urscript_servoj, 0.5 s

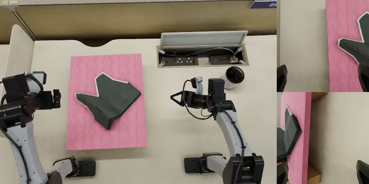R joints 0 76 49 -34 -48 17, 292 -184 159, 32 74 -59, 10 -64 -76, 91. L joints 13 76 97 -83 6 12, 272 355 313, 48 1 -88, -1 -100 -1, 98. Camera 9 8 1126, 31 -1 -95, -3 -100 0
servoj([0.0084, 1.3265, 0.8564, -0.5907, -0.8346, 0.2893]) # right
rq_move(19) # right
servoj([0.2193, 1.3247, 1.7005, -1.4529, 0.0984, 0.2058]) # left
rq_move(0) # left

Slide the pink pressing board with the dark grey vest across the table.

servoj([0.2889, 1.6162, 0.5103, 0.4963, -1.0003, 0.9858]) # right
rq_move(22) # right
